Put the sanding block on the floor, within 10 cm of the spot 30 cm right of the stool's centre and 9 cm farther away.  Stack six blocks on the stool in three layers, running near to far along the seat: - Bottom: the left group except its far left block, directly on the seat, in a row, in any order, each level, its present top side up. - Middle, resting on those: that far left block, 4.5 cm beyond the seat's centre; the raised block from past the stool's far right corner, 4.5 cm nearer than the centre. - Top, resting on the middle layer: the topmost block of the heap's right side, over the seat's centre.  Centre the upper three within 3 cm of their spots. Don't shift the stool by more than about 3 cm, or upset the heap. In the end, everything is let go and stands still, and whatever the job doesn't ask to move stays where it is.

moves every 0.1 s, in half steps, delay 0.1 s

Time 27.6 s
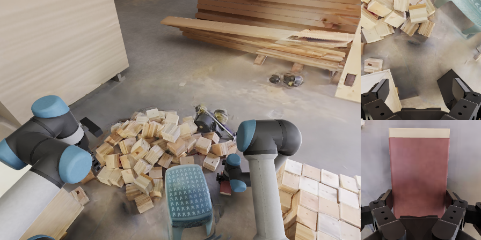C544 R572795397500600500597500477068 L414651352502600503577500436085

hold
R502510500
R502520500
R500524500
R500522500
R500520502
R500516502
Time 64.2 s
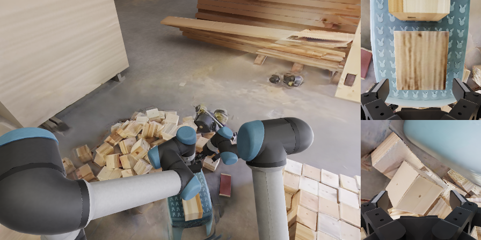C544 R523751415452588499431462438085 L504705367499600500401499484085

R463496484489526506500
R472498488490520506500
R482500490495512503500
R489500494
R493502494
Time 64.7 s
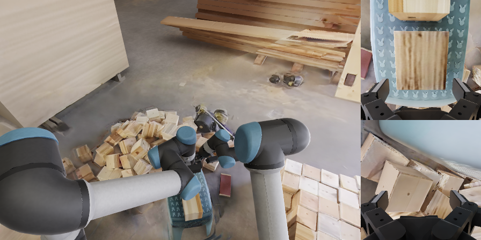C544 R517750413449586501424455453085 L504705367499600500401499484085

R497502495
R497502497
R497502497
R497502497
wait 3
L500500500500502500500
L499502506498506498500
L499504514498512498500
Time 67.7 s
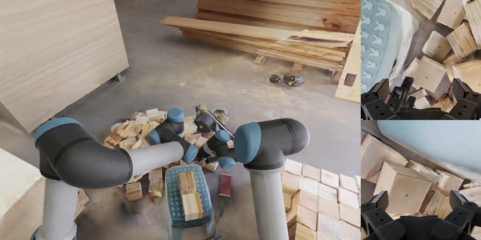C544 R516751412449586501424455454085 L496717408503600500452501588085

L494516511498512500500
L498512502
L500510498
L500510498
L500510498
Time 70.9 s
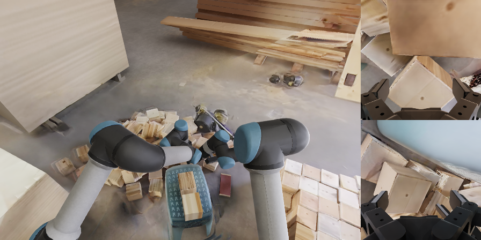C544 R516751412449586501424455454085 L503759429504600497573500569085

L497502503
hold
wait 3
R500512502 L500504500502502498500
R500524502502498500500 L500506500
R500532502504498499500 L500508500503504497500
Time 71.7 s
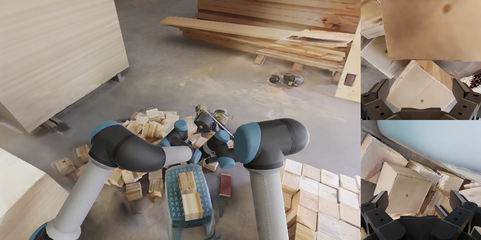C544 R516751412449586501424455454085 L503760429504600497574499568085

R500520502 L500506500
R497520503 L500506500502504498500
R497524503502500498500 L500506500
R497534503 L500508500502504498500
R500522502 L502506498
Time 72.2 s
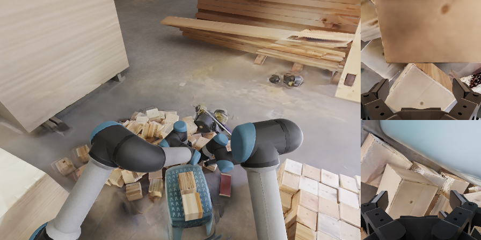C544 R516757413449586502424456452085 L503761430505600499575497566085

R499522504504500499500 L502508498503504497500
R499522504 L502508500
R499532504505500497500 L502510500503504497500
R500520502 L500506500
R499522504504500499500 L500506498502504498500
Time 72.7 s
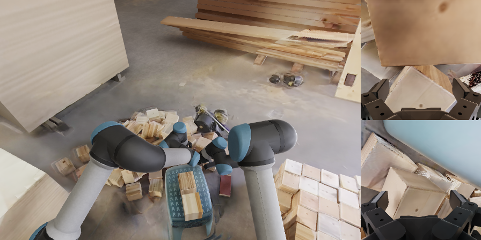C544 R515763413451587505423459451085 L503762430507600501577494564085

R497524505 L500506498
R497534505504498499500 L502508500503504497500
R497520503 L502506498
R500518502 L502514498
R500518502 L498524498
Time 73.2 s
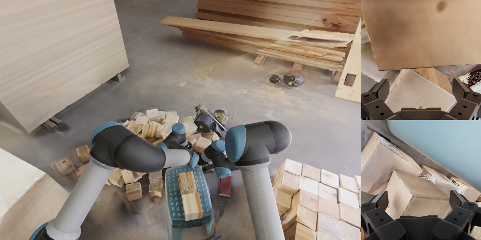C544 R515769413451587506423461450085 L504763430509600502578491562085

R500526502 L500530498
R500526502 L500530498
R501526504 L502528498
R501528504 L502528498
R501522504 L504520501
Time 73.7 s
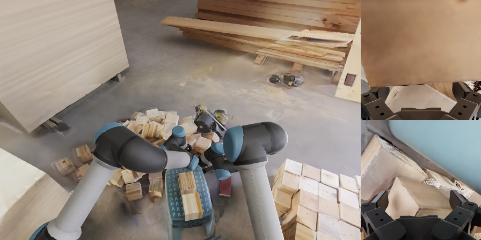C544 R515775413451587506423461450085 L503769430509600502578492562085

R500516502 L504516501
R501506504502500500487 L504506501500500500489
R501502504502500500487 L502504500500500500489
R501498504500500500489 L504500501500500500489
hold
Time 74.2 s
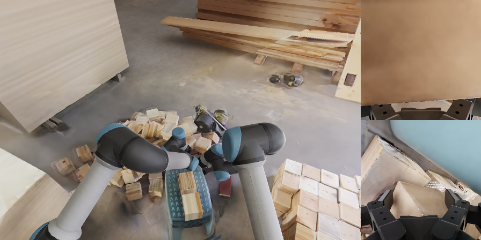C544 R515777413451587507423461449072 L503772430509600502578492562075

hold
R501498504
hold
hold
hold
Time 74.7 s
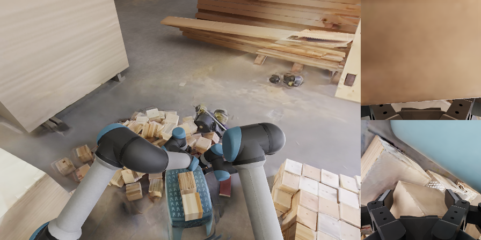C544 R515777414451587506423461449072 L503772430509600502578492562074

hold
R500496500500500500494 L500498498500500500494
R502496498500500500494 L503496497500500500494
R503492497500500500490 L503494497500500500489
R505492497502500500495 L505490497500500500494
R503488497502500500490 L505484497500500500489
R500484498502500500494 L509480496500500500494
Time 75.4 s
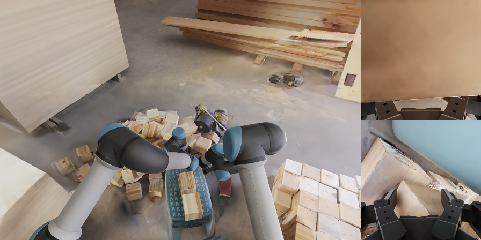C544 R516777413452587506423461450061 L503772430508600502578492562063

R498478498500500500495 L509474496500500498495
R498472502 L507470497
R498464502 L510456494
R498460502 L507460495
R496468499 L507468495
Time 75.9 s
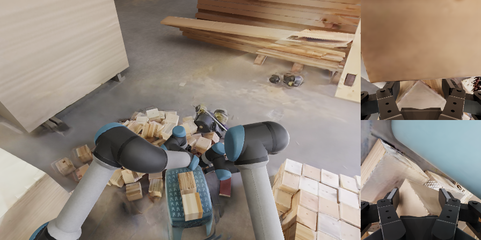C544 R517773412452587506423461450055 L503768430508600502578492563058

R496468501 L507468495
R496466501 L507464495
R496458501 L507456495
R496460501 L507456495
R496460501 L507456495
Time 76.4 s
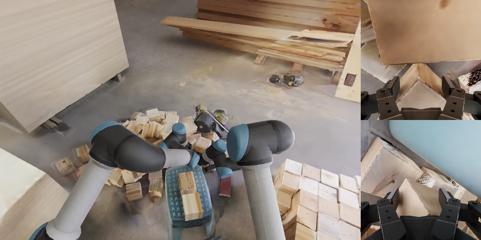C544 R517766412452587506423461450055 L503761430508600502578492563058

R495460503 L507456495
R496458501 L507456495
R496470501 L507468495
R496482501 L507480495
R495494503 L507490495
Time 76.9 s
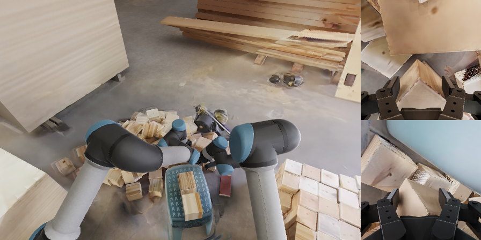C544 R517760412452587506423461450055 L503755430508600502578492563057

R495494503 L505490495
R495494503 L507490495
R495494503 L507490497
R495494503 L507492497
R495494503 L507492497
R495494503 L507492497
R495494503 L507492497
R496494501 L505492497
R496494501 L505494497
R496494501 L505494497
R495494503 L505494497
R495494503 L505494497
R495494503 L505494497
R495494503 L505494497
R495494503 L505494497
R495494503 L505494497
R495494503 L505494497
R496482501 L505482495
R496470501 L505470495
R496460501 L505460495
R496460501 L505460495
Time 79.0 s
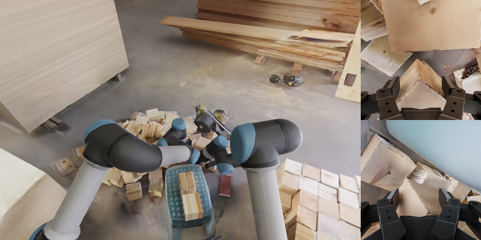C544 R517757412452587506423461450055 L504752429509600502578492562058

R496460501 L505460495
R496460499 L506460493
R496462499 L506460493
R496472499 L506470493
R496472499 L506470493
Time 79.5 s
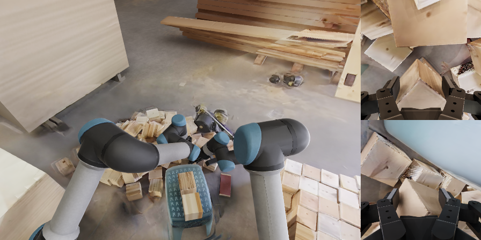C544 R517750412452587506423461450055 L504745429509600502578492562058

R497468497 L506468491
R497460495 L504460489
R497460495 L504460489
R495462495 L504460489
R497462497 L504462489
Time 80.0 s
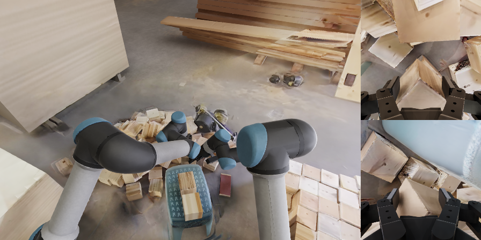C544 R517744411452587506423461450055 L504738428509600502578492562058

R497462495502498500500 L504462489
R497472497 L504472491
R497472495 L504472489500498498500
R497470495 L503470486
R498462491502498500500 L503462484
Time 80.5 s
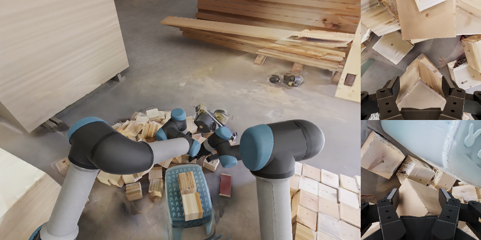C544 R517738410452587506423461449055 L503732427509600502577492563058

R495462493 L503462484
R498464491502496500500 L505462485
R497464493 L503462484500498500500
R498462491 L505462485
R497472495 L503472486
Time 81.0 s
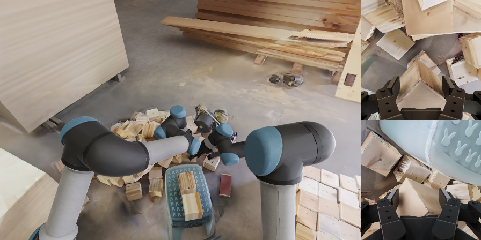C544 R517730408452587506424461448055 L503725425509600503576491564058

R497472493502498498500 L505474485
R496472491 L504472482498500498500
R497464487 L504464480
R497464487500498500500 L504464480498498498500
R497466487 L505464478
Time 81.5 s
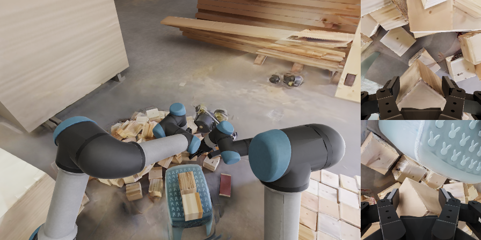C544 R517725406452588506424462447055 L503720423509600503576491565058

R497466487500496500500 L503464478500498498500
R497466487 L503464478
R498474491 L505472485
R498476489502498500500 L506474483500498498500
R497474487 L505474478
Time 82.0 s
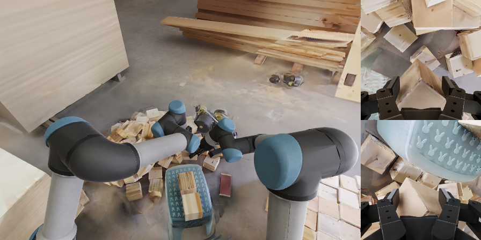C544 R517718403453588504425462446055 L503713420510599503575490566058

R498468483502496498500 L504466474
R498466483 L504466474500498498500
R498468483 L504466474
R498468483502498500500 L504468474
R496468483 L504468474498500498500
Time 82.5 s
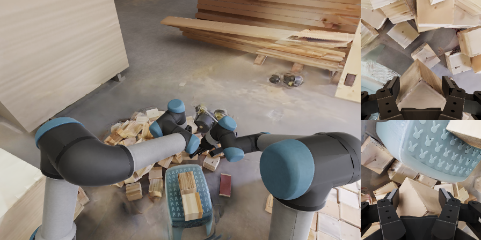C544 R517712399453588504426463444055 L503707416510599504573489568058

R497476487 L504476480
R497478485502496500500 L503478478498498498500
R498478483 L504478474
R497472477 L502472470
R497472477500498500500 L502472470500498498500
